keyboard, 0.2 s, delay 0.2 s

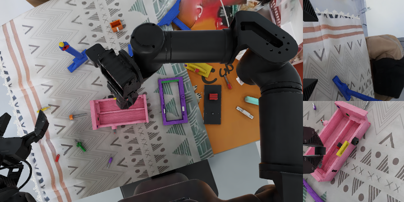R -76 703 -9, -2 93 -35, 76 25 60, 18. L -421 685 -32, -7 60 80, 100 2 8, 108. Camera 808, 1 100 -1, 100 -1 0

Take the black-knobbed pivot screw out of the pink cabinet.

R> d14 r1 w15 q8 x18
